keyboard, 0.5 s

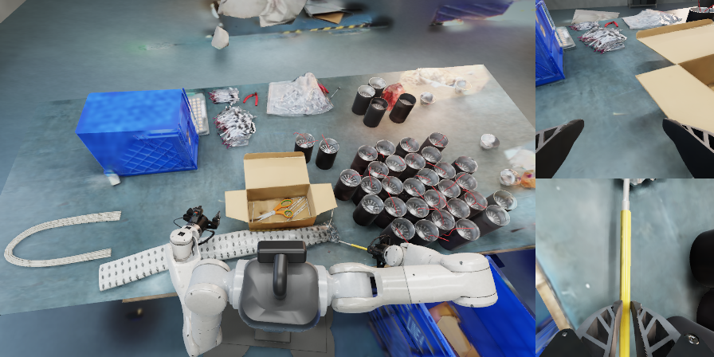R 478 1241 354, -10 92 37, 28 -33 90, 11. L -258 1120 498, 23 56 79, 96 2 -29, 82. Camera 1288, 0 86 51, 100 0 0

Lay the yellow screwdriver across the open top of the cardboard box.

R> a103 r91 w7 k17 q1 j5 x11
